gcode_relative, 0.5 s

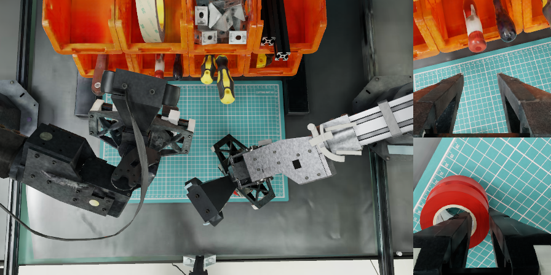R -127 -83 43, -5 6 -100, 82 57 -1, 15. L -5 75 207, 73 -7 -68, -20 -97 -11, 30. Camera -146 -6 678, 16 -2 -99, -2 -100 2

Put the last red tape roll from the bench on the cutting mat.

T1 G91 G1 X-0.4 Y0.3 Z2.4 A0.3 B-0.1 C0.3 S32.3
T2 G91 G1 X10.8 Y-3.4 Z1.7 A-6.0 B-6.4 C7.9 S31.6
